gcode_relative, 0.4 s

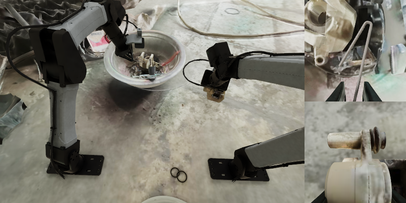R 348 -254 80, 49 -17 -85, -35 -94 -2, 47. L 470 128 136, 15 -33 -93, -99 -11 -12, 20. Camera -79 1 550, 57 3 -82, 3 -100 -2

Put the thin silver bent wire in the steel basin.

T1 G91 G1 X0.0 Y0.0 Z-0.3 A0.2 B-0.1 C-0.1 S2.3
T2 G91 G1 X1.9 Y0.1 Z-25.9 A1.3 B3.0 C-0.2 S0.0
